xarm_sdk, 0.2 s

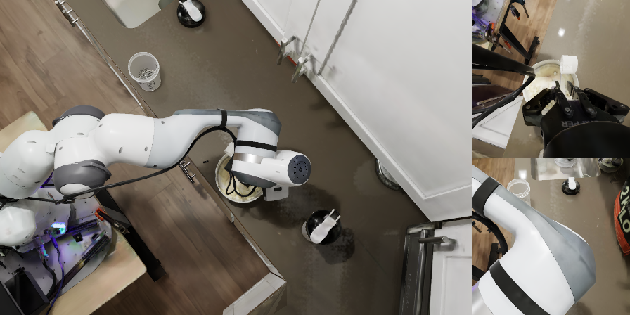R 574 -288 98, -15 36 -92, 94 34 -1, 26. Camera 382 -466 1548, 12 14 -98, 80 -61 1
arm.set_servo_cartesian([573.7, -287.6, 98.3, -179.1, -23.1, 109.4])
arm.set_gripper_position(247)

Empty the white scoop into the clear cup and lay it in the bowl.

arm.set_servo_cartesian([572.5, -284.5, 91.1, -178.6, -24.6, 109.3])
arm.set_gripper_position(241)
